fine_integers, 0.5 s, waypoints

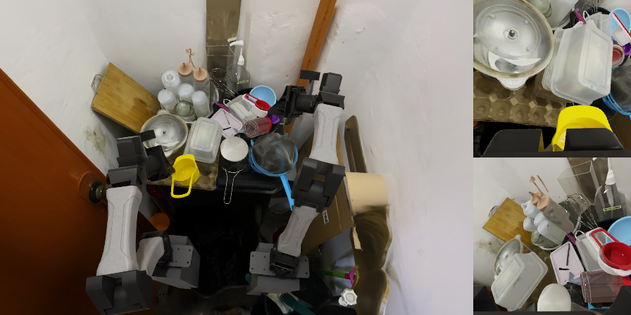R 461 -144 308, 45 81 -38, 59 -59 -55, 43. L 236 181 235, 67 -23 -71, 10 -91 40, 2. Camera -130 -50 992, 50 3 -87, 8 -100 2
46097,-14367,30834,-20337,-4379,-9251,4348,23561,18116,23530,25985,3406,9686,152

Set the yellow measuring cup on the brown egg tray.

54996,-13442,23135,-20980,-9456,-11067,4302,24981,23007,14979,28332,2345,10561,0
